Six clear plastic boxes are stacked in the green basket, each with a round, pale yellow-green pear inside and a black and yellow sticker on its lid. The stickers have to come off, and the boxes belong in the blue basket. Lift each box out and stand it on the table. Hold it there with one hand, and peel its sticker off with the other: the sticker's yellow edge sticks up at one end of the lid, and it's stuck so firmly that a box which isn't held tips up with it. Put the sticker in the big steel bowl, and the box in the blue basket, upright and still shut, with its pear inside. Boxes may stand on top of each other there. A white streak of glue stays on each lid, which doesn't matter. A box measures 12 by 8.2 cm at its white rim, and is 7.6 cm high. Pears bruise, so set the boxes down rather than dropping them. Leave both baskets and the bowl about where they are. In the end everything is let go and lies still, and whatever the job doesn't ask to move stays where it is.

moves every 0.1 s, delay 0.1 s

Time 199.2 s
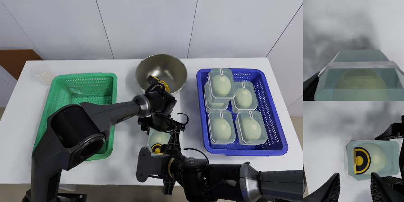C560 R501649289473588540515463592036 L500674315496599489599502483082

L501507501
R499506503 L501510501
R497512506 L501512501
R494520510 L501512501
R491526514500499500500 L501512501
R493527514 L501512501
R494525512 L501512501
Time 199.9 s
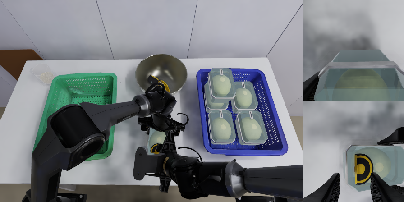C560 R498656292473588540513462592036 L500674315496599489599502483082

R497518508 L501512501
R500513506 L501512501
R502507503 L501512501
R503504502 L501512501
R504503501499501500464 L501512501
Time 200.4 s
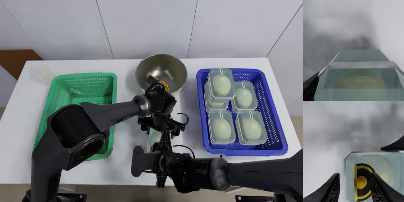C560 R496660294473587540512462592036 L500674315496599489599502483082

R504503501499501500464 L501512501
R504504501499502500479 L501512501
R504503501 L501512501
R504503501 L501512501
R504503501 L501512501
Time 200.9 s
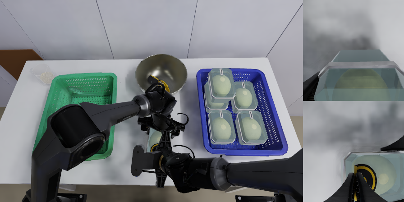C560 R496660294472587540513462592002 L500674315496599489599502483082

R504502501 L501512501
R504500501 L501512501
R504494500 L501512501
R504488500 L501512501
R504480500 L501512501
R502472500 L501512501
R502466501 L500512502
